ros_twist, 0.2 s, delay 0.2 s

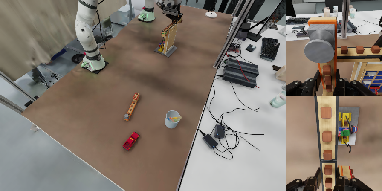R 500 47 281, 2 28 -96, -100 9 0, 31. L 471 165 253, 85 -11 -52, -12 -99 0, 32. Camera 850 -1135 850, -29 50 -82, 87 49 -1

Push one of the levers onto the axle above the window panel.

right_twist: {linear: {x: -0.006, y: 0.001, z: -0.004}, angular: {x: 0.00, y: 0.00, z: 0.05}}
right_gripper: {position: 0.000}
left_twist: {linear: {x: 0.024, y: 0.001, z: 0.007}, angular: {x: -0.01, y: -0.02, z: 0.02}}
left_gripper: {position: 0.000}
